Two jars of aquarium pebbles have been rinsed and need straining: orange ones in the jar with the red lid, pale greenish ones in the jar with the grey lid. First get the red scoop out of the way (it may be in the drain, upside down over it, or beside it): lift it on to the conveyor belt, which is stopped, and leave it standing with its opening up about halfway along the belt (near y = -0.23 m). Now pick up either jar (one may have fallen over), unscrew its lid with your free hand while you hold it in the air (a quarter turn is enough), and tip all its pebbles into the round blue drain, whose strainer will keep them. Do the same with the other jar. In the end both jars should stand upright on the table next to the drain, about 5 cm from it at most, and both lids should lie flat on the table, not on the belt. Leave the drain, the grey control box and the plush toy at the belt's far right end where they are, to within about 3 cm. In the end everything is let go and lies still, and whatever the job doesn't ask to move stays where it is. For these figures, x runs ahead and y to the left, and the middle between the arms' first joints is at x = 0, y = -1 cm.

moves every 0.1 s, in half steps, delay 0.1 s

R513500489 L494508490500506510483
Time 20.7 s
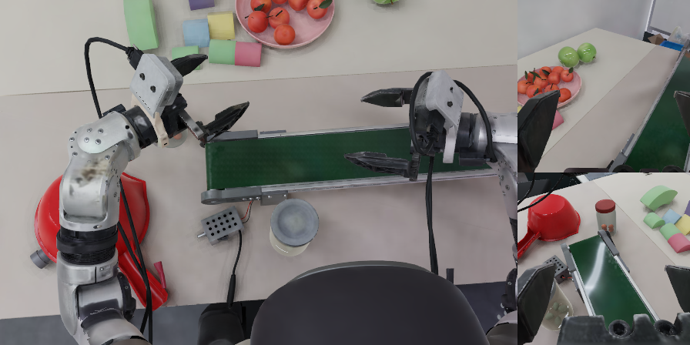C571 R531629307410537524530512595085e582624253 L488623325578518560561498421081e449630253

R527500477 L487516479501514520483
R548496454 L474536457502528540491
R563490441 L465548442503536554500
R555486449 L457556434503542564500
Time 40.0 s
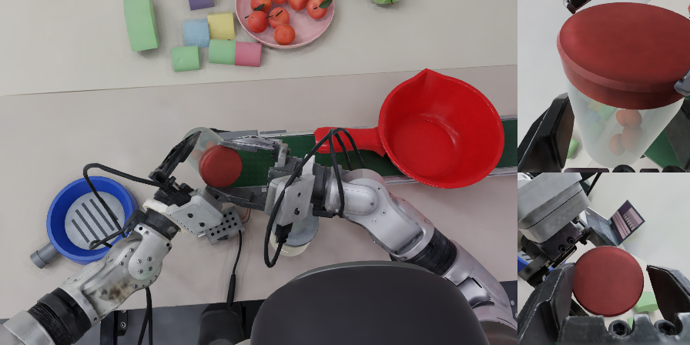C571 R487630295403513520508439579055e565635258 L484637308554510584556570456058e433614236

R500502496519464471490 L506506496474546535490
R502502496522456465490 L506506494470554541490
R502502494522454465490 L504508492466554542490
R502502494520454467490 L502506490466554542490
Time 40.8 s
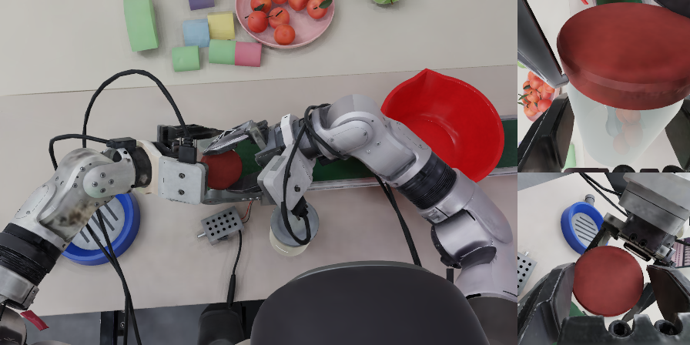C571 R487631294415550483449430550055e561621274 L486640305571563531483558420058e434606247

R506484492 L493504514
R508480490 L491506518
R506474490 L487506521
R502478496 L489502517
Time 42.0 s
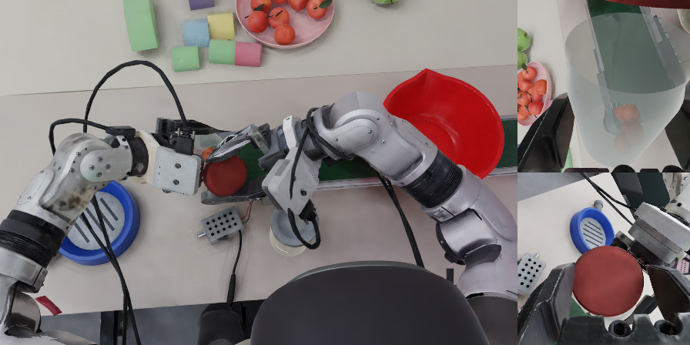C571 R489628292416551481447432550055e562620274 L485642308571564529482557420058e435608249

hold
hold
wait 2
R522504503 L478500495502496500490
R542508504496502500490 L456502490504494502490
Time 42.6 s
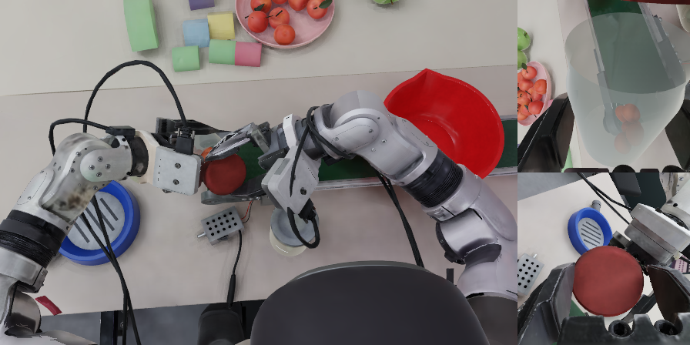C571 R490628293416551482448431550055e565621272 L484642307571564529482557420058e435607247

R573528476480512499490 L415512484512478507490
R591544444464522498490 L389522485518464509490
R604548423452534496490 L367530483523452515490
R602540417450538496490 L362532487529448517490
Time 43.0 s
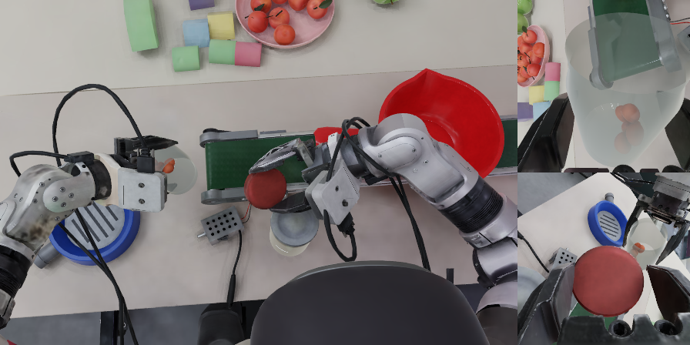C571 R507637286415550484454445570055e577621260 L465647304560565547496561421058e432602239

R602548425450544494490 L354534487531446520490
R599556435450548492490 L351536485531444520490
R590578454452554492490 L345540480529444521490
R581594472456556492490 L339542476527442523490
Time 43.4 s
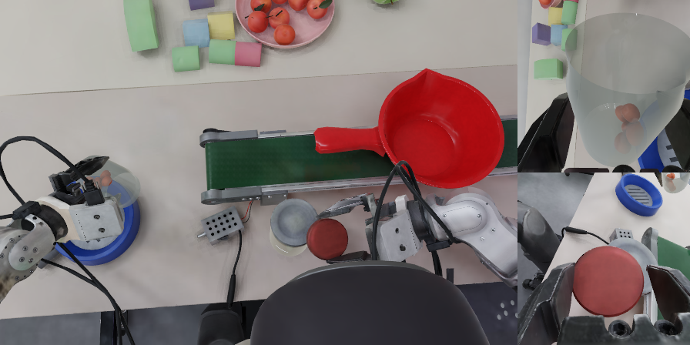C571 R526649272415553494478476595055e589618239 L439653302532558575516575436058e431600233

R567614491462554492490 L339544476528446531490
R556628501467548488490 L343546474528448539490
R538618498474534491490 L391532481523472555490
R529604487478522491490 L437518487517494569490
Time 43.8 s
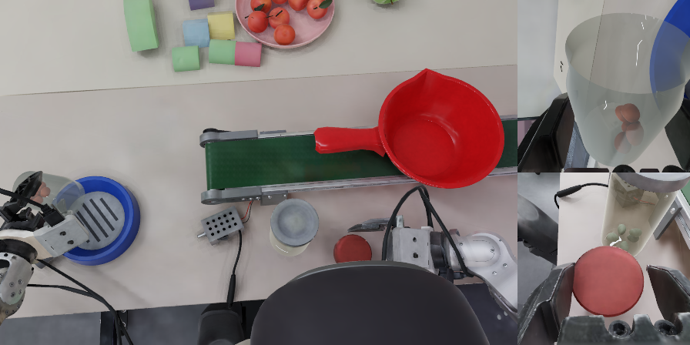C571 R535668273417556510509496600055e588621231 L415660300496543590518589458058e431606231

R517580485488508493490 L478506493513510571490
R509570482492502496490 L504506496511516563490
R505546480494498496531 L510502494509516557490
R505528478494496496531 L512500495507514552490
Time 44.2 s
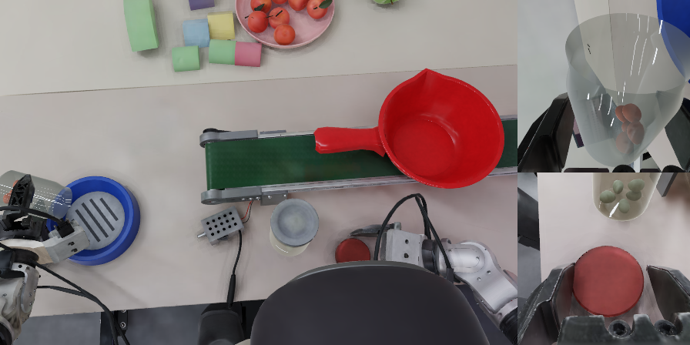C571 R537678274419557513514499599060e585626231 L413660300487531594482593467058e432610231

R503514478494496498525 L512498495508514544490
R501510480494496498507 L512498493506512538490
R501488480494496498500 L510496491504510534490
R501468480 L512492491504510532490
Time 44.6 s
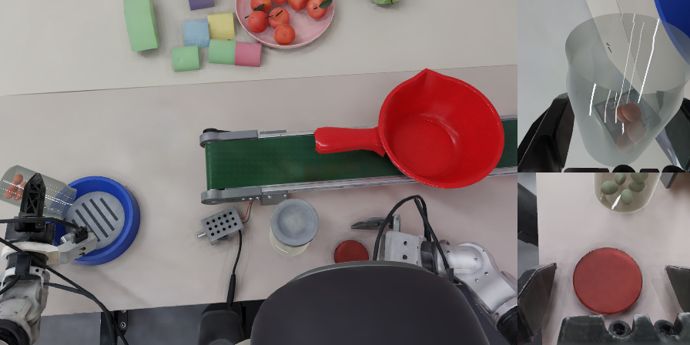C571 R538678272420559510512499599085e586625231 L416657301486521597458587475058e432612230

R486434495498496502500 L513488489507508530490
R469414511498494506500 L515486487509508530490e501506482
R445398523498488510500 L515482487509508530490e501506482
R430392531496484510500 L514474491513508531490
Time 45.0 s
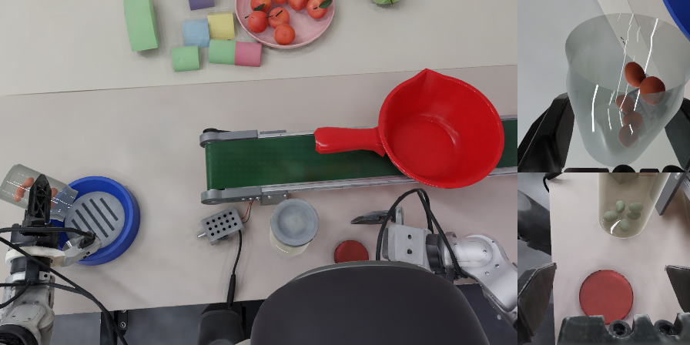C571 R533664275418557508508498600085e588621234 L417656299485514598446582480058e433613229

R426394532494482510500 L514468495515508531490
R431404527492482508500 L518472491517510531490
R449432518492486506500 L521472487518512533490
R464456506490490504500 L523472487518512535490
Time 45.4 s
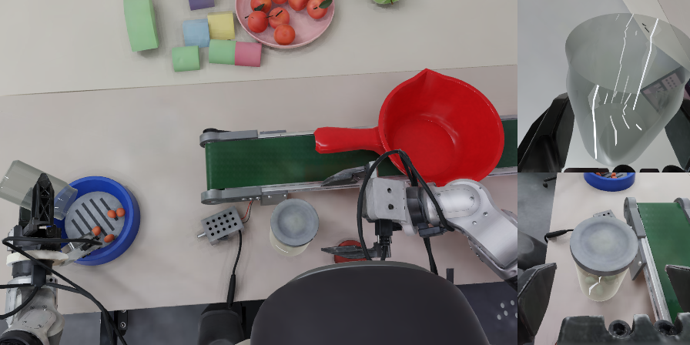C571 R520645283414552499497497600085e587620246 L420649299487500599433574492058e433614228

R484484501490496502500 L525472485520514539490
R494496498494498502500 L527470485522516543490
R500504496 L525476485518516541490
R502504498 L521480487516514537490
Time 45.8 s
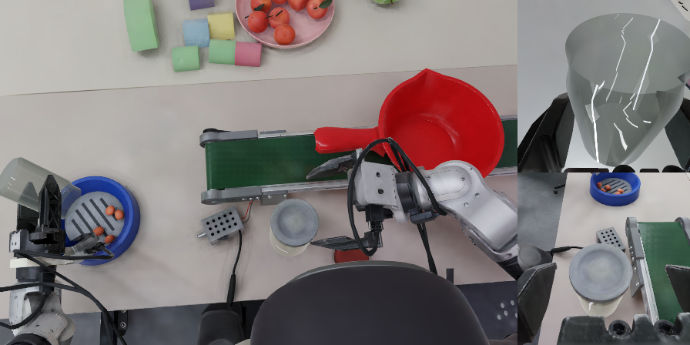C571 R518643283414551495495500600085e586620250 L424643298497482598418557508058e434617227

L517492489507510524490
L510500491501508514490
L508504492498506508490
L506506492496504506490
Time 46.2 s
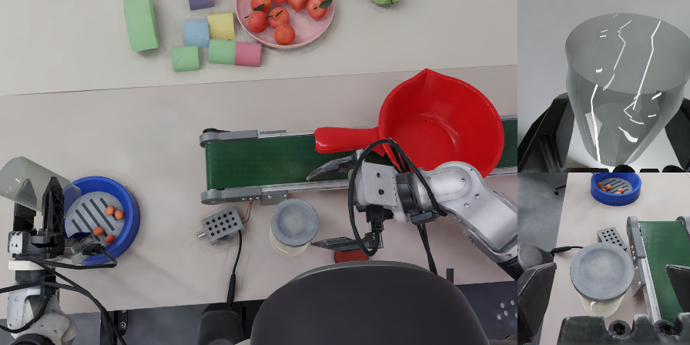C571 R518643283414551495495501600085e586620250 L425642297500478597415552512058e435619227

L506506494496504504490
L506506494496504506490
L504506494496504504490
L502506496
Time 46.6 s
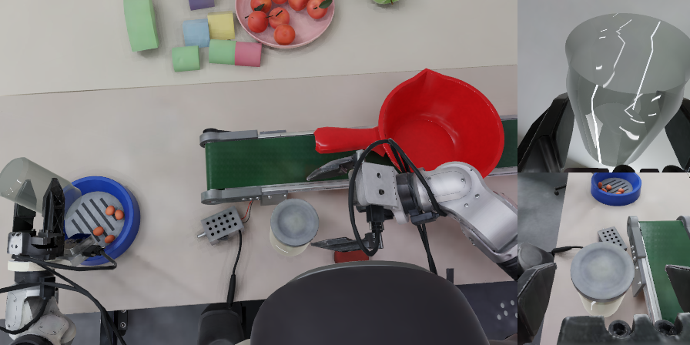C571 R518643283414551495495501600085e586620250 L426642297501479598414550512058e435618227

L500504498
hold
hold
hold
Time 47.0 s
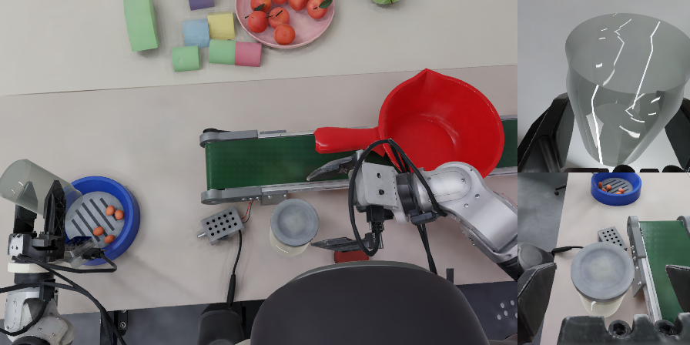C571 R518643283414551495495501600085e585621250 L426643296502480598414550512058e434617227

hold
R492512500 L502488502498498494490
R484522497500498500500 L504476504499498488490
R474540493500494498500 L509484510494496462490
R468548492500494498500 L511500519491494439490
R470546493500494498500 L515514523488492423490
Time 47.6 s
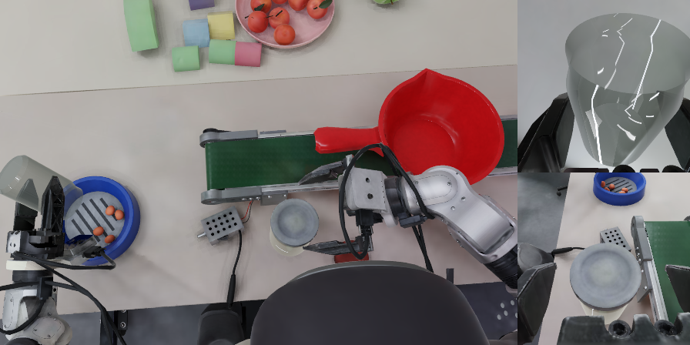C571 R514648282414550493492501600085e583624251 L427640298499484599424564509058e433614226

R476540495 L517520523486492417490
R488522497500496498460 L519520523486492415490
R494510498500498498460 L519520525486494415490
R498502498502498498460 L521520527488494415490
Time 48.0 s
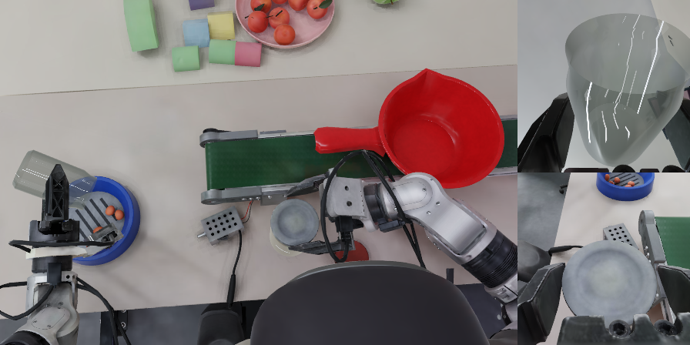C571 R511653282414550491491502600067e581627251 L429644302489497599462592499058e432612227

R498502498502498498460 L521522527488494417490
R498502498500498498460 L523520529488494415490
R498502498500498500460 L527520529488494415490
R500480498 L528520531490494413490
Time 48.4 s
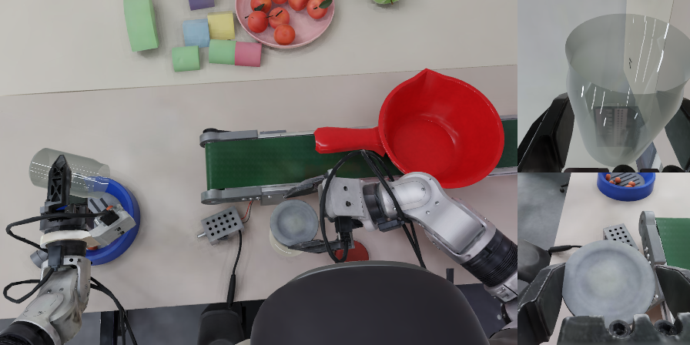C571 R511653282414551491490501599067e581626252 L431648306487512598509599489058e433612227

R498456498 L526520531490494413490
R479422485517498517490 L524520533490494415490
R459400472534494534490 L524520533490494415490
R441404475552494547490 L526520535490494415490
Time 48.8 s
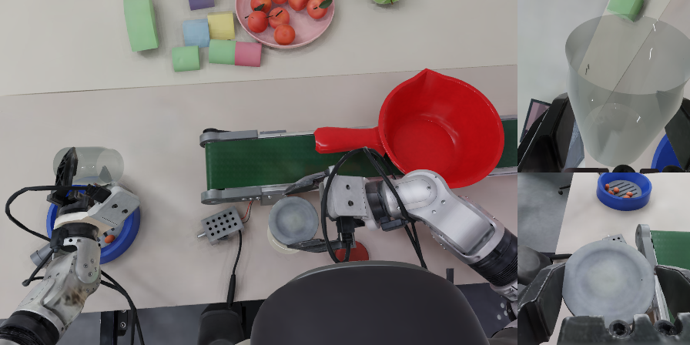C571 R508644280411546494489492599067e581627252 L435654311493526596555582482058e434616229

R432412489564494551490 L524518535490494415490
R430436507570498549490 L526518537492494416490
R431454513572500546490 L526520537492494416490
R435474521572504542490 L528522537492496418490
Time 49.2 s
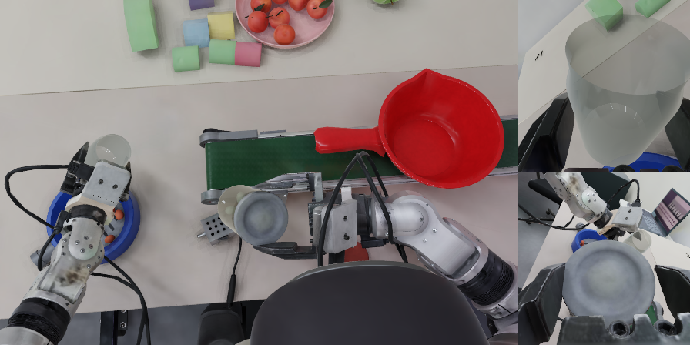C571 R496631281402516506497453588067e576633249 L439661316505535593587544479058e437623232

R441486521570504537490 L526522535492496420490
R455494514557502527490 L521522529495496436490
R468498506541500518490 L513526523496496452490
R482498497521498511490 L507528514499498472490
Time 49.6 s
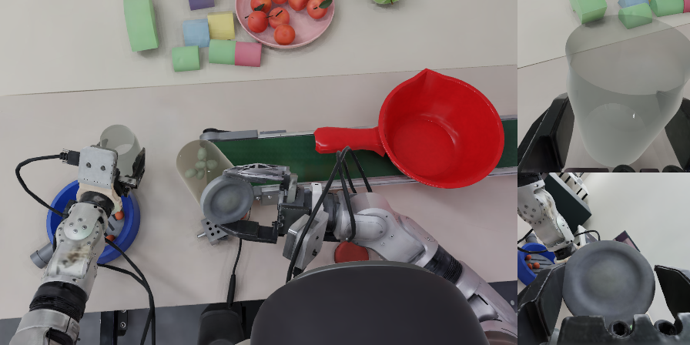C571 R487630285401496512511425566067e567638250 L442669321517538591598506480058e441629237

R492496496510498506490 L504526510505498486490
R496492494 L504510508506498494529
R496492494 L504508502500500496529
R496492494 L508506500498502498523
